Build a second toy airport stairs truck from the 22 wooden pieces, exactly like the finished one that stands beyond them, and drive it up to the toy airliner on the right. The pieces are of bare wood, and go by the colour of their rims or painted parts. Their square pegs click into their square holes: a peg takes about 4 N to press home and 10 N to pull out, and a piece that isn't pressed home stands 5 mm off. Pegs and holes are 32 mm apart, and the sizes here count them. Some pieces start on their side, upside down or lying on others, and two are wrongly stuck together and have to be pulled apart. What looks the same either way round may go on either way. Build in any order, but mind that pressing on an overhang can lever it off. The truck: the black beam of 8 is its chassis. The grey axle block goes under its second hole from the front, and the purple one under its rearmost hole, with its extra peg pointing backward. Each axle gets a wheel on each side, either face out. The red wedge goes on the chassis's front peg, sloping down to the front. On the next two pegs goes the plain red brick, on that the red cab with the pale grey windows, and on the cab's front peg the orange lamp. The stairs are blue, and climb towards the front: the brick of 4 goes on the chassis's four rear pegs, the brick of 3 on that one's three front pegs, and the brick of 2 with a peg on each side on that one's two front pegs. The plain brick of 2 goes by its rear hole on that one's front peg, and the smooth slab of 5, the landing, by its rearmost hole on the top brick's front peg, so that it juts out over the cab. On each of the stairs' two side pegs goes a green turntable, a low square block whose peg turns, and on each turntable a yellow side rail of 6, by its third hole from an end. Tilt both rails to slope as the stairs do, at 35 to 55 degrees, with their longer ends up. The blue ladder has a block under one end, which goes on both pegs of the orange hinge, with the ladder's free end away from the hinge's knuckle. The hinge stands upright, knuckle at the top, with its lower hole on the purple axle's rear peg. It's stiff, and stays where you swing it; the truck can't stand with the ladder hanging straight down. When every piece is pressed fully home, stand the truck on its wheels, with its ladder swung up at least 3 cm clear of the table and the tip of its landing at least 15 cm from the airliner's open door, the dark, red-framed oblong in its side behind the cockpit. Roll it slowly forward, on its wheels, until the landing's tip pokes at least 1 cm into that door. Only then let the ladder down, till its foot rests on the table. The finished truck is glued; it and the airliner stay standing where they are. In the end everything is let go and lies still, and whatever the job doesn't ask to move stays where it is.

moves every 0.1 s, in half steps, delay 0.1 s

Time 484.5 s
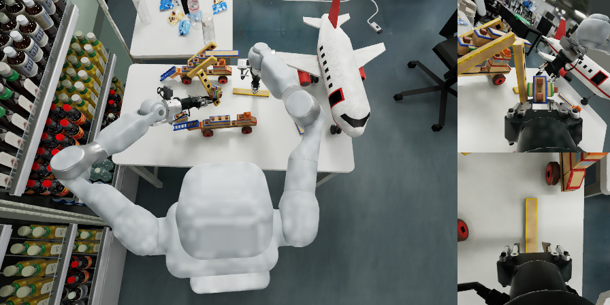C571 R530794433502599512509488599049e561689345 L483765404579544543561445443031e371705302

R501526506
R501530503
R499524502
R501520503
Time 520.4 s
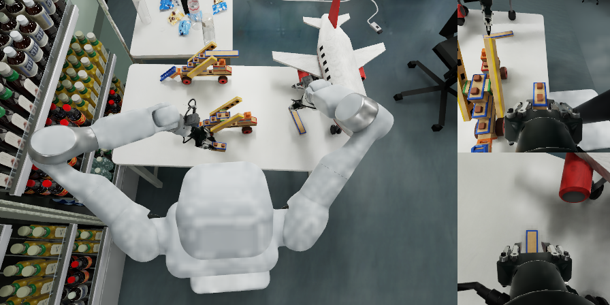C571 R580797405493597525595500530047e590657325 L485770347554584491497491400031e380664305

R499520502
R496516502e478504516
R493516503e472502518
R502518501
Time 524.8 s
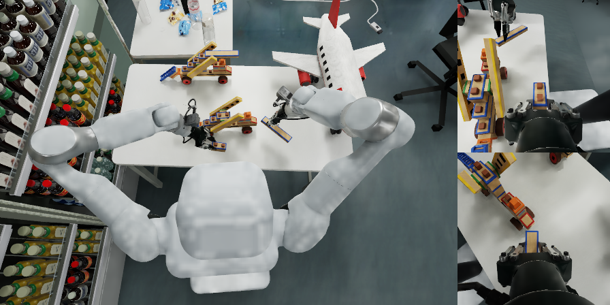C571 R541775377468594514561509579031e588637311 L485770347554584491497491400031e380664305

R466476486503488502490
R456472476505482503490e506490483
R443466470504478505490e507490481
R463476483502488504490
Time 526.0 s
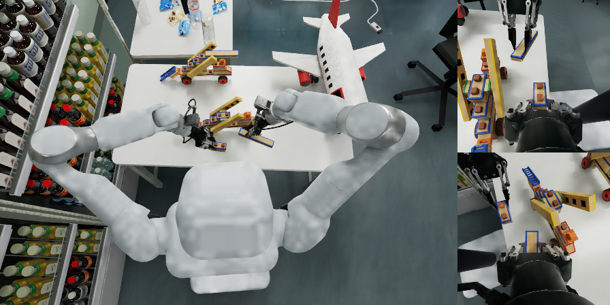C571 R515763358458591502528511595031e585631306 L485770347554584491497491400031e380664305

R461480482504488505490
R457480477504484505490
R450478475505480503490
R463482483503486502490
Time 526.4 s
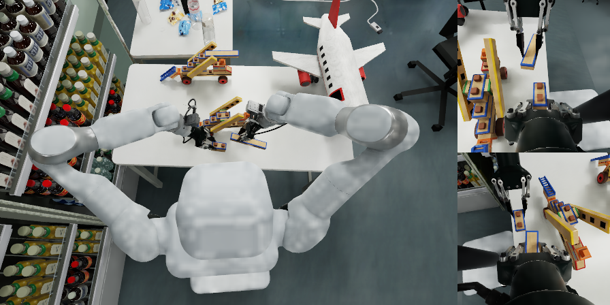C571 R505760352455589498515510598031e585631306 L485770347554584491497491400031e380664305

R470494488503490502490e497504508
R477506495503492502490
R480510494502494501490
R484506499503494499490
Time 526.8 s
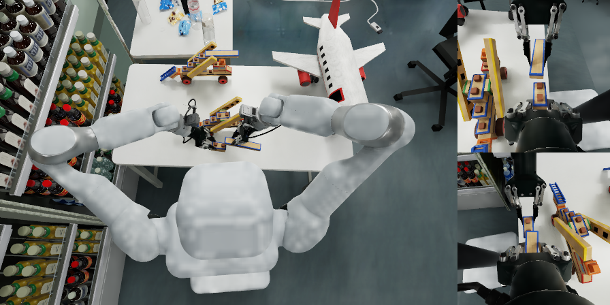C571 R500761348454589495509510599031e584632308 L485770347554584491497491400031e380664305

R486504500503494499490
R489504502
R490504505503498502490
R489504502503496502490
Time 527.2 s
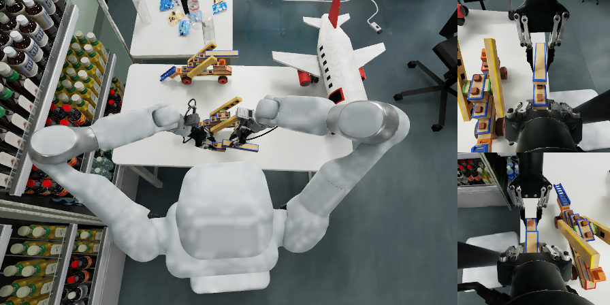C571 R498762347454589494506510599031e582632310 L485770347554584491497491400031e380664305

R490504501
R492500505
R497498508
R499496509
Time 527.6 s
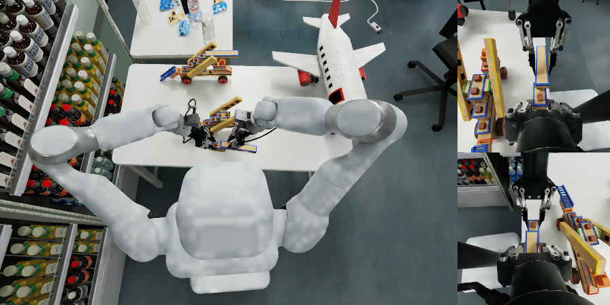C571 R496763346454588493504509599031e581633311 L485770347554584491497491400031e380664305

R500496512
R500496512
R500496512
R499496509
R500496507
R500498504
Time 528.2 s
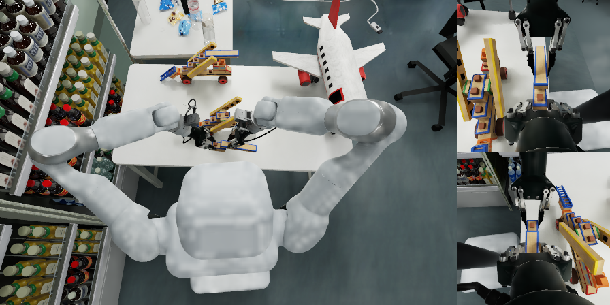C571 R496763347454588494504509600031e581633311 L485770347554584491497491400031e380664305

hold
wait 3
R498502499502498501490
R498504499
R500510496
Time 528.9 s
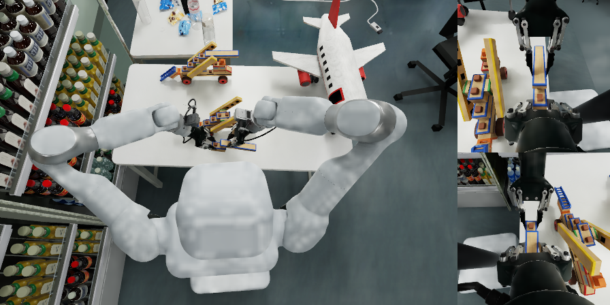C571 R496763347453588495503508600031e581633311 L485770347554584491497491400031e380664305

R499512494
R499512494
R499508494
R500506496
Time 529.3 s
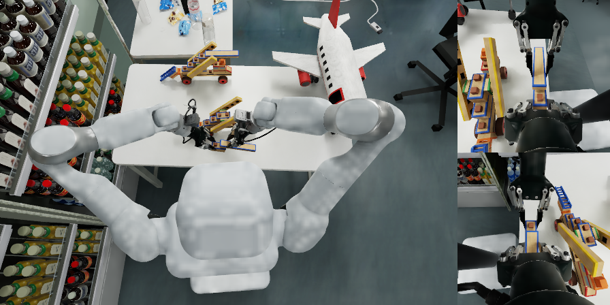C571 R495764347453588495503507600031e581633312 L485771347554584491497491400031e380664305

R500506496
R500506496
R502504497
hold
hold
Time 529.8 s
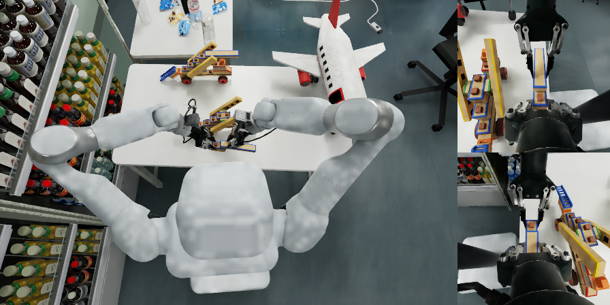C571 R496765347453588495503508600031e581633312 L485770347554584491497491400031e380664305

hold
R499504497 L500500500
R501508498501498498490 L502498501
R499512497 L502496504501500498490
R500514496 L502494504
R500510496 L502496504
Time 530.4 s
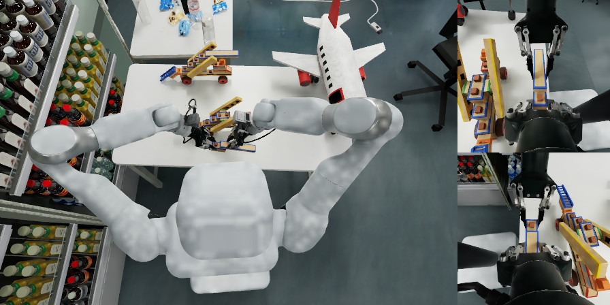C571 R495766347454589495503507600031e580634313 L485770347554583491497491400031e380664305

R502504497 L503496502
R502504497 L503496502
R502504497 L503496502
R502498497 L501500503
R503492499 L499504502
R502488501 L497510501
R501488503 L493512500
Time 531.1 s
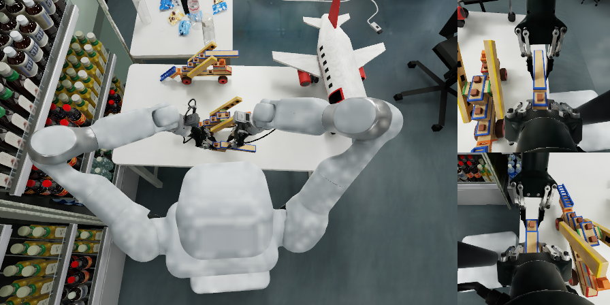C571 R496766347454589495503507600031e580634313 L486770346555583491496492400031e380664305

R498490503 L490512501
R496490502 L490514501e507494504
R496492502 L490514501e507494504
R496492502 L487514501498500506490
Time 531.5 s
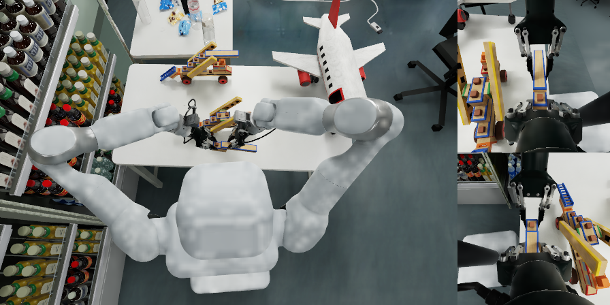C571 R497765347455589495503507600031e580633312 L487770346556582491496492400031e380664305

R493492503 L487514501
R493492503 L487514501
R494492501 L487514501
R494494501 L487514501
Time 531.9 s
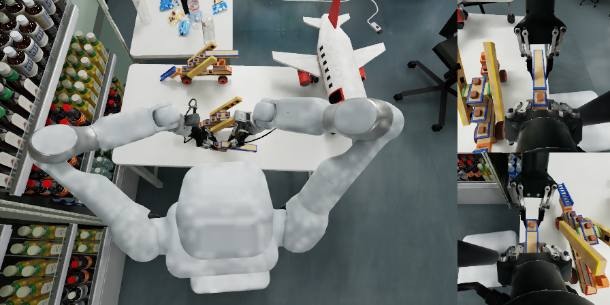C571 R497765347455589495503507600031e580633312 L487770346556582491496492400031e380663305

R494494501 L488514500
R494496501 L488514500
R494496501 L488514500
R497498501 L488514500
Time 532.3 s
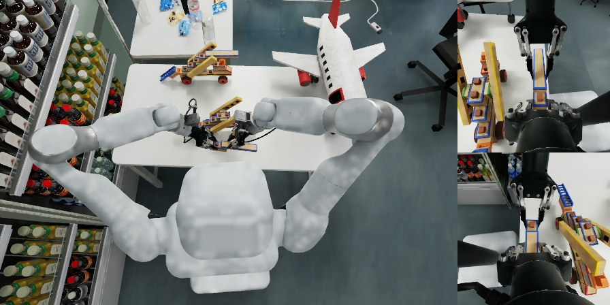C571 R496765347455589495503507600031e580633312 L486770347556583491496491400031e380663305

L488514500
L488514500
L488514500
L490514501
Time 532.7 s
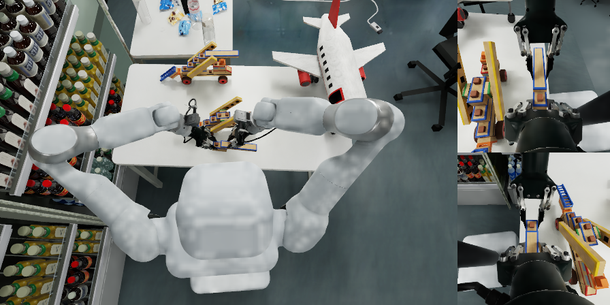C571 R496765347454589495502507600031e581633312 L486770347556583491496491400031e380663305

L490514501
L494506501501500503490
L500500500500500500490
R501500498500500500514
R501502498500500500512
R501502498500500500510
R514512500 L498504499
